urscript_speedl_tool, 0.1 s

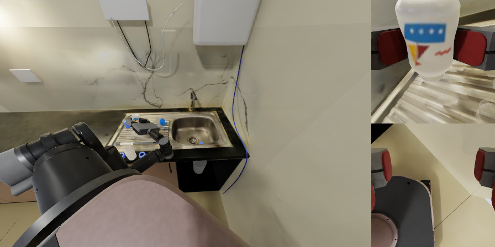R 338 915 -48, 26 91 31, 76 1 -65, 106. L -405 529 640, -70 18 69, 67 50 55, 18. Base. Head 35 42. Camera 645, 0 67 74, 100 0 0

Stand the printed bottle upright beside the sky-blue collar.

speedl(in_tool([0.000, 0.000, 0.000, 0.00, 0.00, 0.00]), a=5) # right
rq_move(0) # right
speedl(in_tool([0.016, 0.031, -0.255, -0.22, 0.72, 2.04]), a=5) # left
rq_move(250) # left
set_base([0.000, 0.000, 0.00])
set_head([0.00, 0.00])
